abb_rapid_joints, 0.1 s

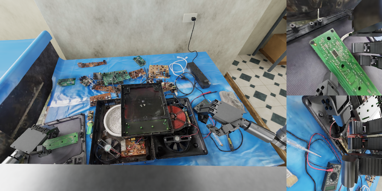R joints -103 56 -104 91 144 -47 59, 382 -307 146, -2 33 -94, -91 -40 -12, 8, tips -61 -81 123, -59 -93 117, -35 -108 116, -6 -90 64. L joints -116 -41 31 54 -96 80 -165, 319 528 25, -4 0 -100, 98 19 -4, 58, tips -57 71 137, -70 147 128, -34 142 124, -11 105 32. Torso joints 35. Base. Camera 59 0 778, 62 1 -78, 1 -100 -1
T_ROB_R: MoveAbsJ [-103.0,56.2,-103.7,91.3,143.6,-46.9,58.8], vmax, fine, tool0;
T_ROB_R: g_MoveTo 8.5;
T_ROB_R: Set_thumb [-60.5,-80.7,123.3];
T_ROB_R: Set_index [-59.4,-93.0,117.0];
T_ROB_R: Set_middle [-35.1,-108.4,115.8];
T_ROB_R: Set_ring [-5.6,-90.1,64.2];
T_ROB_L: MoveAbsJ [-116.0,-41.4,31.0,54.3,-96.2,79.5,-164.9], vmax, fine, tool0;
T_ROB_L: g_MoveTo 57.9;
T_ROB_L: Set_thumb [-57.4,71.1,136.6];
T_ROB_L: Set_index [-69.5,146.5,127.9];
T_ROB_L: Set_middle [-34.3,142.0,123.5];
T_ROB_L: Set_ring [-11.0,104.7,32.3];
Set_torso [34.5];
Set_base [0.0,0.0,0.0];

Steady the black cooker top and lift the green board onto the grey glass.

T_ROB_R: MoveAbsJ [-103.0,56.2,-103.7,91.6,143.6,-46.8,58.9], vmax, fine, tool0;
T_ROB_R: g_MoveTo 8.6;
T_ROB_R: Set_thumb [-60.6,-80.8,123.3];
T_ROB_R: Set_index [-59.5,-93.1,117.2];
T_ROB_R: Set_ring [-5.6,-90.0,63.8];
T_ROB_L: MoveAbsJ [-117.6,-39.6,31.8,57.7,-96.2,79.1,-163.7], vmax, fine, tool0;
T_ROB_L: g_MoveTo 78.2;
T_ROB_L: Set_thumb [-58.1,69.4,137.7];
T_ROB_L: Set_index [-72.9,153.5,129.2];
T_ROB_L: Set_middle [-50.3,178.1,130.0];
Set_base [-0.1,0.0,0.0];
